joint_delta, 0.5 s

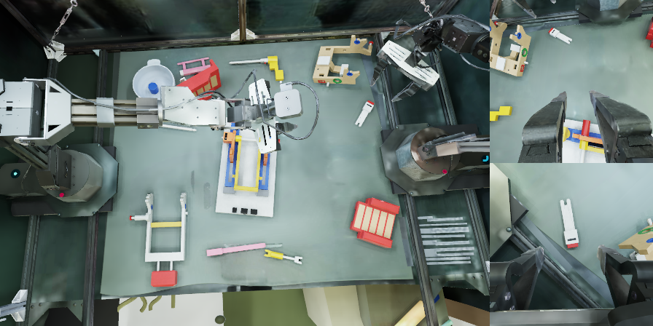R joints -79 -19 48 14 67 51, 181 -375 94, -15 19 -97, 70 71 3, 61. L joints 4 14 5 19 22 -12, 70 -101 192, 17 -76 -63, -98 -9 -16, 25. Camera -204 20 861, 26 -1 -97, -6 -100 -1

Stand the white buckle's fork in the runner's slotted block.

R498554543512429476501 L503501493498502498501
